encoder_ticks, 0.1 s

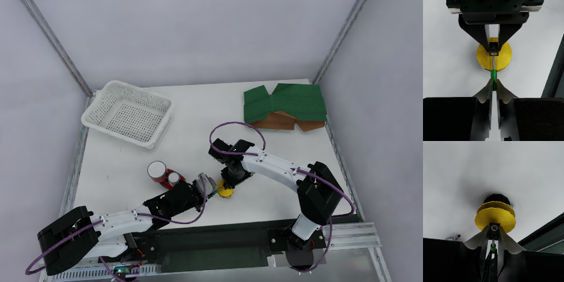R joints 46 99 72 -65 5 110, 203 -71 71, 3 -8 -100, -90 -44 0, 17. L joints -61 75 22 29 1 1, 171 -6 83, 42 -81 -40, -89 -46 0, 9. Camera -85 13 959, 48 -3 -88, -6 -100 0
2574,3169,2865,1314,2108,3299,17,1351,2897,2302,2379,2061,2065,9

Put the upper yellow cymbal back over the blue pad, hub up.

2574,3169,2865,1314,2108,3299,0,1348,2901,2306,2369,2059,2064,0
